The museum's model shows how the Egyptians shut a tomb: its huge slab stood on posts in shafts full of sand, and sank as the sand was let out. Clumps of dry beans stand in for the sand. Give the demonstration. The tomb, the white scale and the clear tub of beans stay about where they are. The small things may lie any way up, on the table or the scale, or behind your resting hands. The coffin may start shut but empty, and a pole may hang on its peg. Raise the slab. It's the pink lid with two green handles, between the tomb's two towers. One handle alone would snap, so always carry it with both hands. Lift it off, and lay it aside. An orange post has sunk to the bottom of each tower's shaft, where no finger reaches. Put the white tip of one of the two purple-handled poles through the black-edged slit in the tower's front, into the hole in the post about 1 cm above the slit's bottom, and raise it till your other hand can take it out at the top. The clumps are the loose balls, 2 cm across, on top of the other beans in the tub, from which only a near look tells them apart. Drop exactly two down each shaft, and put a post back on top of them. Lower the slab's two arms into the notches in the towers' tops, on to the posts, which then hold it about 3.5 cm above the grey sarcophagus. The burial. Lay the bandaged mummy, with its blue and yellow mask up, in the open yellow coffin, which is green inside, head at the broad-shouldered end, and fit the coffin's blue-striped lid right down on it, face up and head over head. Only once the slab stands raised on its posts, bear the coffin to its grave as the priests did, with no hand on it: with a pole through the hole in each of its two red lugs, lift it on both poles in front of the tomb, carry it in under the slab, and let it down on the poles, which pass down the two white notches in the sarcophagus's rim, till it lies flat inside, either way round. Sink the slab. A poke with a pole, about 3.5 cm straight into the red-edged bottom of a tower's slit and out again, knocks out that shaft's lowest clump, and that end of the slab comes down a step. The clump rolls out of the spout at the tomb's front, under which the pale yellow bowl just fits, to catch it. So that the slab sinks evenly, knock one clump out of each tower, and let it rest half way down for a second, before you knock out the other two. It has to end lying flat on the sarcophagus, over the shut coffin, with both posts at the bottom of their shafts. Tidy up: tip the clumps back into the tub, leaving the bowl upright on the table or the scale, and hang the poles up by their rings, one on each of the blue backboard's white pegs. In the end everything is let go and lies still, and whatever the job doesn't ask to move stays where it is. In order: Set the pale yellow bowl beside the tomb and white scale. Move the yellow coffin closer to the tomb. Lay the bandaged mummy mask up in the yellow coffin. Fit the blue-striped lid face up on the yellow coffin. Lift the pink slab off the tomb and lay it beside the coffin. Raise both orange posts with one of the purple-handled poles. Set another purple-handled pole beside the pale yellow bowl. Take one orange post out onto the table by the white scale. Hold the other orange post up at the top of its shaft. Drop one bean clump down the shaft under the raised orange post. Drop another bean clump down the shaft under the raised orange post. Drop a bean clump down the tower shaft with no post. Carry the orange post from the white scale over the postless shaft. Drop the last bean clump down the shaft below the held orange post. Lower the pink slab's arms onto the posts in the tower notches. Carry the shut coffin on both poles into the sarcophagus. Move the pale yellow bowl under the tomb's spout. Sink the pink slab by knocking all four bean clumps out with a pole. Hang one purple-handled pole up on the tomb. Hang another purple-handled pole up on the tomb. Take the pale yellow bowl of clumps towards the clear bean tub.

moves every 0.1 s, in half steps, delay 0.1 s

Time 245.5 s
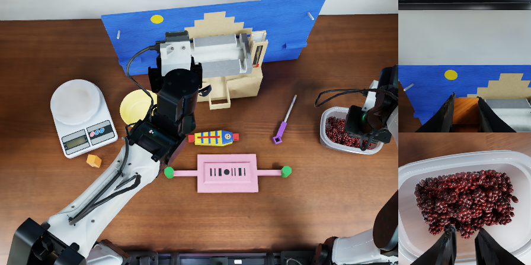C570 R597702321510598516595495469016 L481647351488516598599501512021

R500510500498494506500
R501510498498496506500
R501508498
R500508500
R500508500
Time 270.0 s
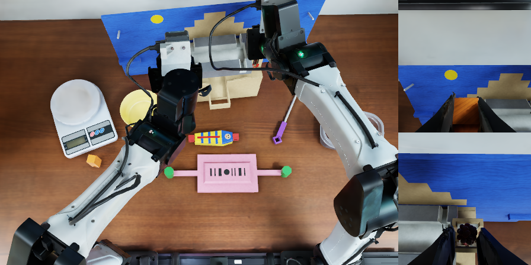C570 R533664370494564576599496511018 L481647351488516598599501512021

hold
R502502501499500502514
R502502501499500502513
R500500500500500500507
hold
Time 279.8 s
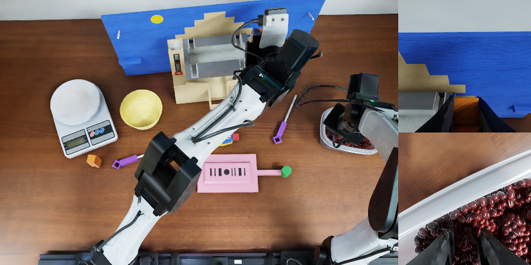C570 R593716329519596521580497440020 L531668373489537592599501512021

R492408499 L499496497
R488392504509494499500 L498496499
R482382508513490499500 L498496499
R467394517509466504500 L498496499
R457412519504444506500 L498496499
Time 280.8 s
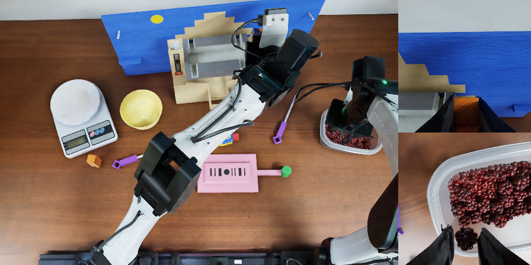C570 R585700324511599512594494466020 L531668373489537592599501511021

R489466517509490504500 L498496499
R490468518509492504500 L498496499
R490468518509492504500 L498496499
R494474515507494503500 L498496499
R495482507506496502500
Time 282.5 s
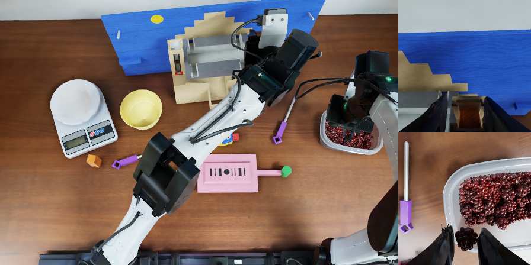C570 R584696326508598516596497471020 L530668373489538592599503511038

L505498504
L503500503
L503498503
hold
L503488493
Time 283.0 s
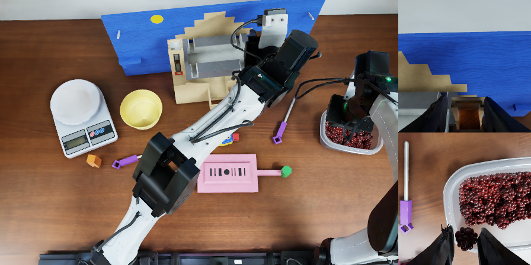C570 R584696326508598516596497471020 L531667373489537592599502511038

L504476484504498500500
L501450466509498499500
L497424449513498501500
R467480512509496499500 L456440434509500499525
R432458523518492499500 L418470427504502500525
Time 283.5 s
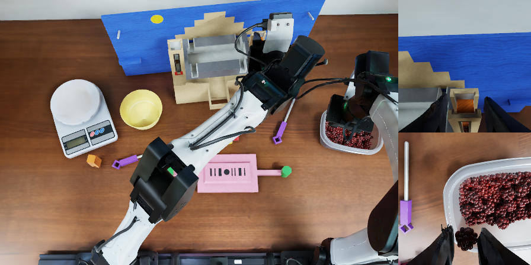C570 R583695326507598517596497472020 L532661365491533594600502509050

R396438537528490496500 L385514424495504502512
R382428548534492497500 L374540428490506504500
R377428557538496497500 L370556433486508503500
R377430561540498497500 L372558433484510502500
R379434560541500495500 L378556429483512499500
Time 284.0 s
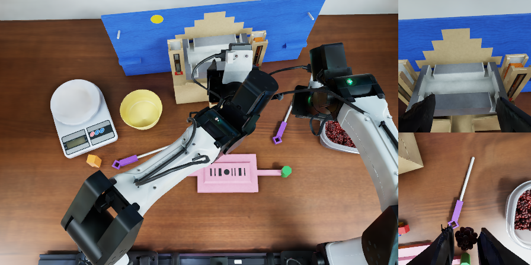C570 R555683333503593537599501488020 L505667347492537592600504507062

R381434561541500495500 L382554429484512498500
R381438561539500495500 L385556428484514498500
R382448565537500494500 L387558429486514498500
R379462566535500493500 L389560428486516498500
R379466566534500492500 L390560426483518499500
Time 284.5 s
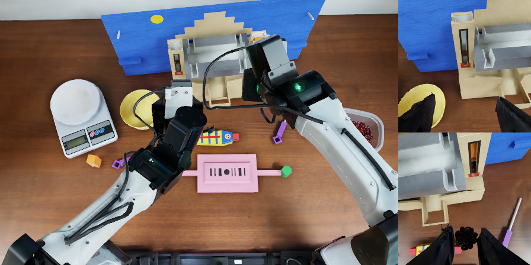C570 R525668344497578562600504500020 L477676330495545589600504503062

R379464566534500491500 L393560425483518499500
R378460568536500491500 L396562422480520500500
R376464567538498492500 L401566422480522500500
R374468569539498490500 L405566421481526499500
R392490566533498488500 L410564421481530499500
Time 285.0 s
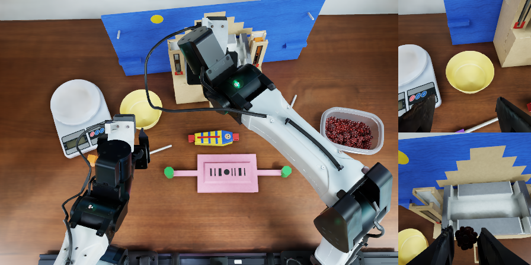C570 R498658354492562578600504508020 L450685314494552585600505504062

R408510564527498487500 L417562420482534497500
R454542559516502487500 L426554423486540496500
R484562554507506488500 L433550427490546494500
R502564542503506488500 L459542457498548495500
R504556536500506489500 L478528491510546498500
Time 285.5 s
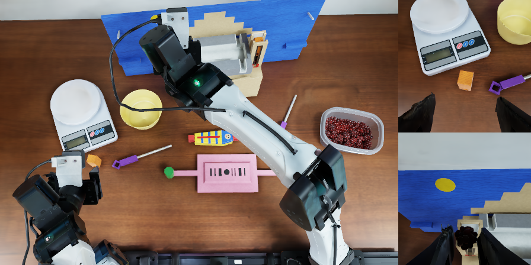C570 R481660363489550586599500513020 L422702293498569572600500502062

R508546527499506491500 L498504521518538503500
R511544524499506491500 L504498532518526503500
R511538524499506493500 L511494526512516498500
R514538523499506493500 L516498513506508492500
R513540521499506493500 L515500506504506491500
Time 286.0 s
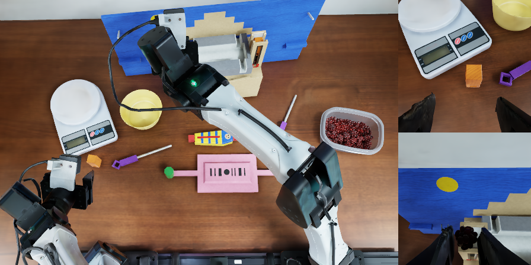C570 R481661363489549586599500513020 L420704296506565575599505488062

R513540521499506493500 L513500505504504491500
R514538519497506492500 L513500505504504491500
R512532512497506492500 L514502504502504490500
R507516505 L512502503502504490500
L508502501501502492500
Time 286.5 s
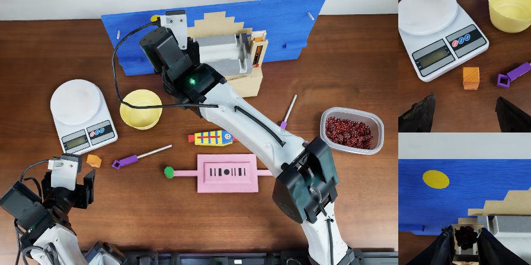C570 R482666366493550586599497510020 L421704297508564576599504486062

L504500500
hold
hold
hold
hold
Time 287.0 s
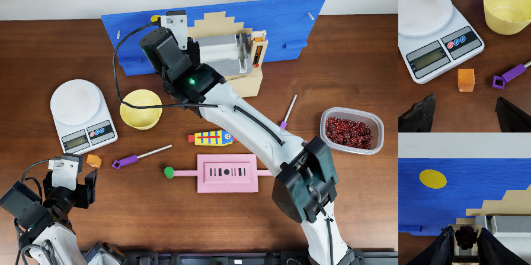C570 R483666366494550586599496510020 L422704297511564576599501485062

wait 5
R498496499
hold
hold
hold
hold
R500498500500498500514
R498498499500498500511
R498496499499498502506
hold
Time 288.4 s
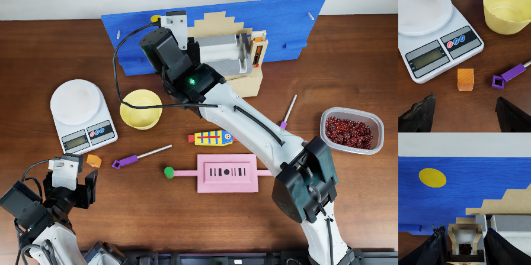C570 R483666366494550586599496510031 L422704297511564576599501485062

hold
R498496499
R498496499
hold
R501484492504500502500
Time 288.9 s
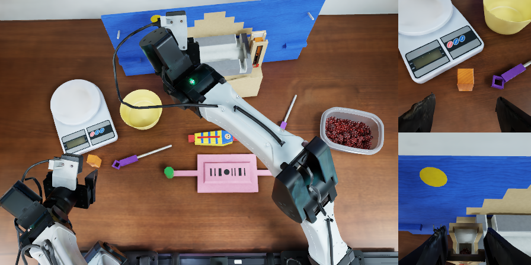C570 R482666366493551586599496510031 L422704297511564576599501485062

R502470484506500500500
R508446464510502502500
R517420449514502502500
R555438441505506504485
R593472439494512504485
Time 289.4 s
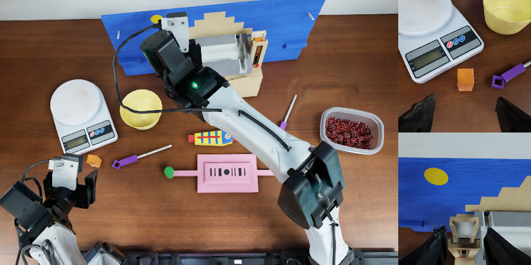C570 R484660360492549587599496512023 L422704297511564576599501485062

R625518444481516505493
R646552453472520505500
R650566457466520508500
R645564454465518511500
R638562449466516514500
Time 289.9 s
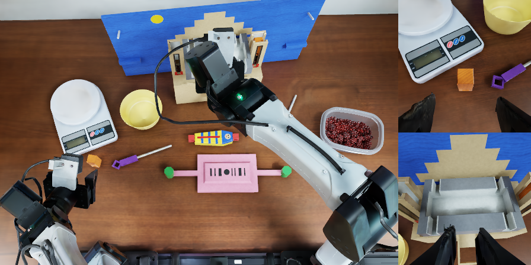C570 R513668350502565576600495501016 L422704297511564576599501485062

R636560449468516515500
R633564445467516512500
R632568445465514511500
R632568445466512509500
R630568444466510509500
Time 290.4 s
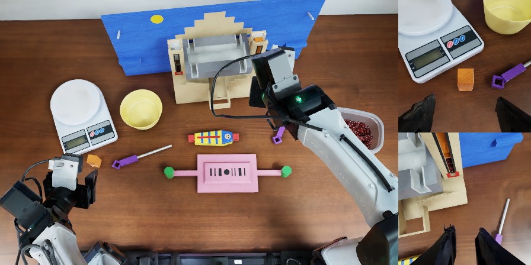C570 R544680340508581558599500487016 L422704297511564576599501485062

R628568443465508507500
R628568443465506507500
R626568442465506507500
R626568442466504508500
R626570442465504507500
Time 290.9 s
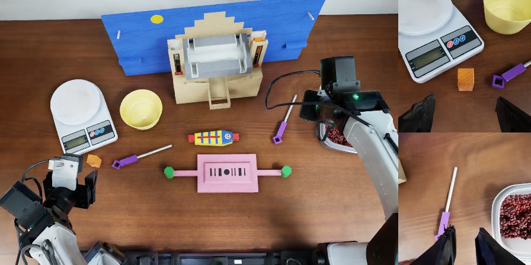C570 R574691330511592537597499474016 L422704297511564576599501485062

R626578442462502508500
R601578449465500507500
R579562462474498506500
R539534479485494505500
R516518492492494503500
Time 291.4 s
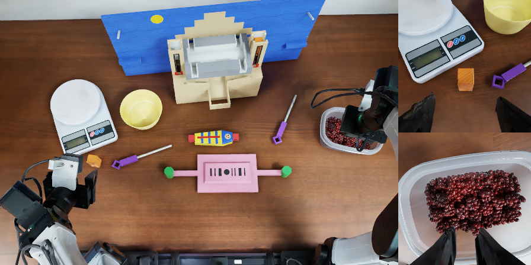C570 R595701321510598518595496469016 L422704297511564576599501485062

R501508503497494503500
R500506504
R500506504
R501506503
R502504501
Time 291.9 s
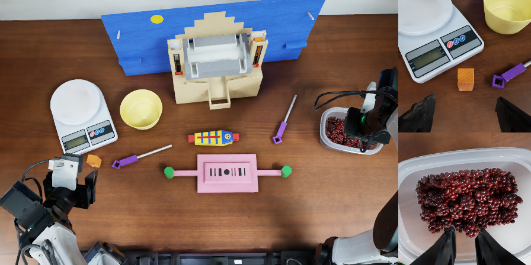C570 R596703321508598516596496472016 L422704297511564576599501485062

hold
hold
hold
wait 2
R509508504500492500500 L502508512
R519514506500484500500 L502514520
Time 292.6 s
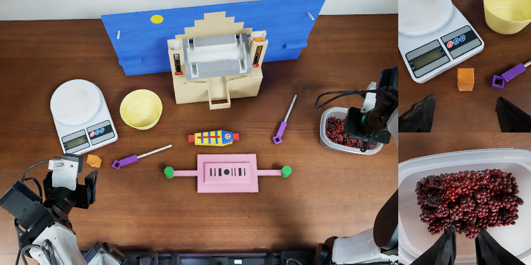C570 R596703321508598516596497472016 L421704297510564577599501486062

R536530508500470500500 L506532537
R545538517503458499500 L516550546495502496500
R532536518503464499500 L521560539492500492500
R512530514503472499500 L521558528490496492500
R498514510503484499500 L517544516492496492500
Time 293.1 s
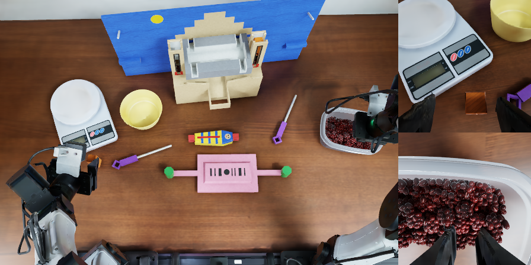C570 R604710323504599515599498488016 L421710307510562578599504484062

R498508506503492499500 L515534506492496494500
R497506503 L513524499493498495500
R497506503 L512518496
R497506501 L512514496
R496506500 L512510496
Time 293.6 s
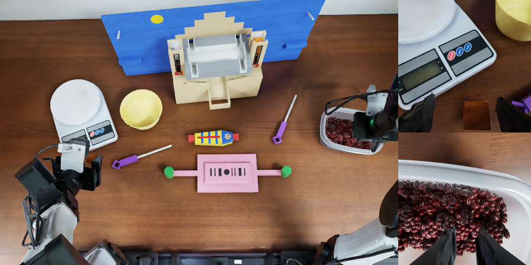C570 R604710323504599517600497491016 L421713309510564576599501486062

R496506498 L512510496
R495506496 L512510496
R493506495 L510510496
R493506495 L508506497
R496506494 L503502499
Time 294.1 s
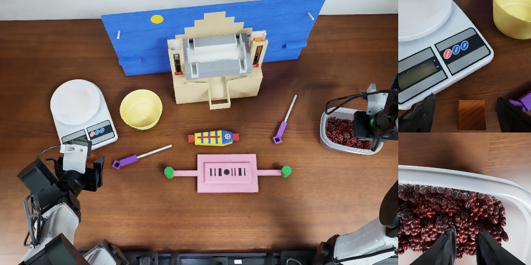C570 R604710324505598518600497491016 L423714308511565576599501485062

R498506495
R497504497
hold
hold
hold
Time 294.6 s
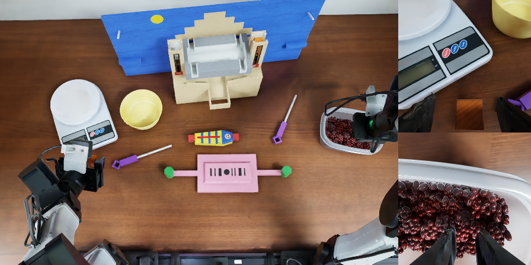C570 R604711323504598517600497491016 L423714308511565576599501485062

hold
R500502500 L500500500500500500460
R502504501 L500500500500500500460
R501512503 L500500500500500500460
R501518503 L500500500500500500477
R499522502499498502509 L500500500500500500479
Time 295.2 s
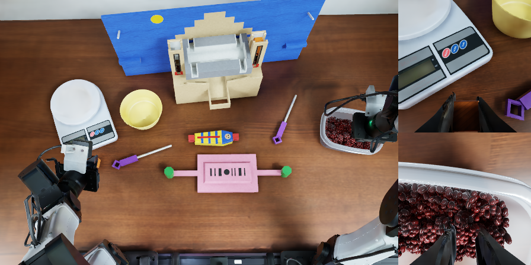C570 R604712324504598518600497491016 L423714308511565576599501485022

R499522502499498502509 L500500500500500500480
R498522499498500499505 L500488500500500500480
R497522497 L500474500
R499520497 L499448502
R500518500 L494420508
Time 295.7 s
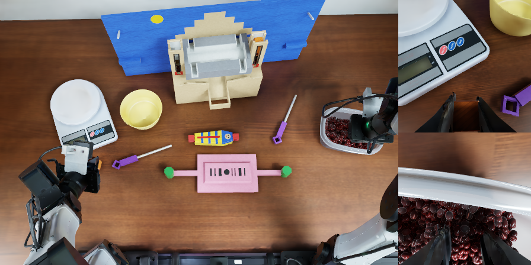C570 R604716324504598518600497492025 L424714306512566574599498485022

R499516497 L485414520510500508490
R500512496 L482420523513500510490
R498512495 L487448516508500506490
R498512495 L490464513507500505490
R498512495 L490470513507500505490
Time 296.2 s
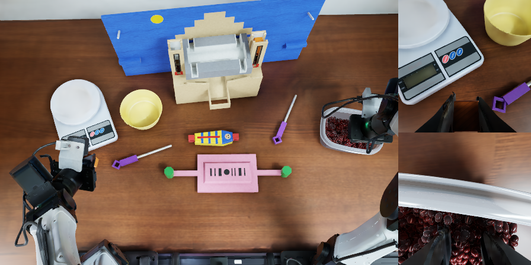C570 R604717325504598519600497492025 L424705307512566574599499485022

R498512495 L490470513507500505490
R498510495496500500488 L490470513507500505490
R498510495496500500488 L490470513507500505490
R497510497497500501494 L493476512507500505490
R495510496497500503495 L496488505
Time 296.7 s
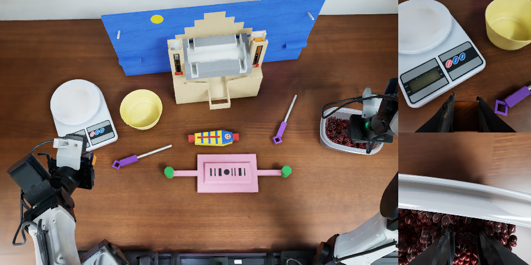C570 R605717325505598519600496492019 L423702308511565575599501485021

R495510496497500503495 L499496502
R495508496497500503495
R500500506500500500505
R505490515503500499500
R504466512
R504444510499500502500
R504416506
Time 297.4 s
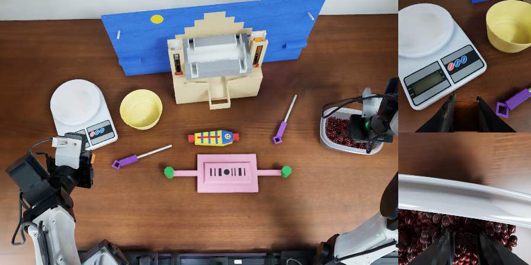C570 R604716325504598517600497492019 L423702308510564576599501485021

R507398505504500500500
R497390507510502496500
R489382515516506494500
R463394526519514491500
R438414528518524492500
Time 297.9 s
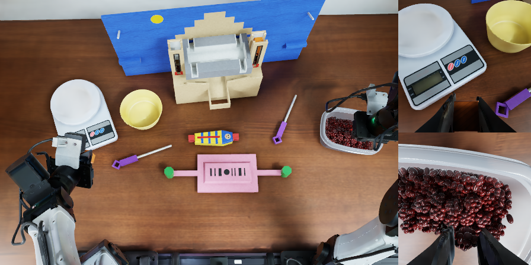C570 R600704322501599511600500491019 L423702308511564576599501485021

R424432527516532494500
R424444520513538495500
R445452512511536494500
R465458507509532495500
R490460502509526495500
